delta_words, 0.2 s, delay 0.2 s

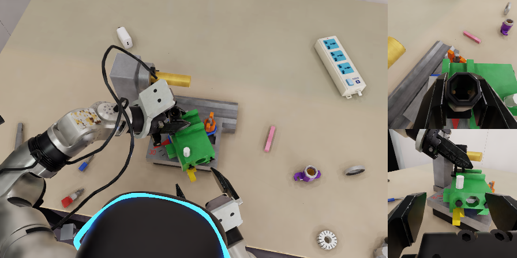R 5 578 189, -45 1 89, 89 0 45, 70. L -22 566 318, 78 53 32, 38 0 -93, 24. Camera 710, 0 89 46, 100 0 0

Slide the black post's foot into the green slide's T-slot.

R right 0 open 1 L right 12 up 1 away 3 tipaway 0 close 24
